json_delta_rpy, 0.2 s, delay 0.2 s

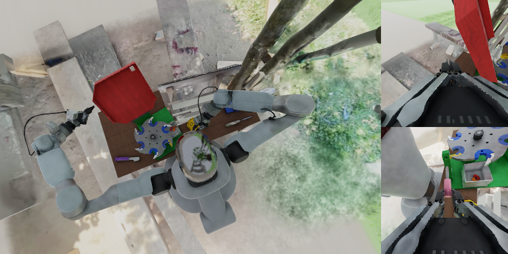R 192 -55 579, -29 67 -68, 96 20 -21, 16. L 534 445 683, 56 -69 -45, -78 -62 -2, 4. Camera 51 23 1626, 17 -7 -98, -37 -93 0

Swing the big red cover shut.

{"right": {"position": {"x": -0.9, "y": -0.6, "z": -1.0}, "rotation": {"roll": -0.5, "pitch": 1.0, "yaw": -0.7}, "grip": 0.00}, "left": {"position": {"x": 3.3, "y": 0.3, "z": 2.4}, "rotation": {"roll": -0.5, "pitch": -0.1, "yaw": 0.3}, "grip": 0.03}}
